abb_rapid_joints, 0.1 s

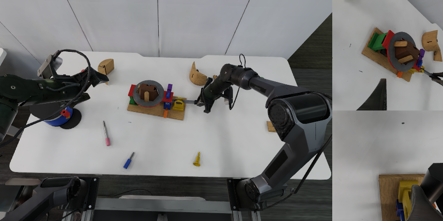R joints 13 111 -71 18 48 101, 359 -165 103, 5 30 -95, -98 18 1, 20. L joints 3 63 -52 -35 51 -9, 289 223 316, 56 -40 -72, 26 -75 61, 95. Camera -12 3 765, 44 -2 -90, 0 -100 2
T_ROB_R: MoveAbsJ [12.9,111.4,-70.5,18.3,47.6,101.4], vmax, fine, tool0;
T_ROB_R: g_MoveTo 20.0;
T_ROB_L: MoveAbsJ [3.1,62.8,-51.8,-34.6,50.9,-9.3], vmax, fine, tool0;
T_ROB_L: g_MoveTo 94.9;

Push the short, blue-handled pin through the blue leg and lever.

T_ROB_R: MoveAbsJ [15.4,113.0,-72.0,17.9,46.9,103.8], vmax, fine, tool0;
T_ROB_R: g_MoveTo 0.0;
T_ROB_L: g_MoveTo 95.2;
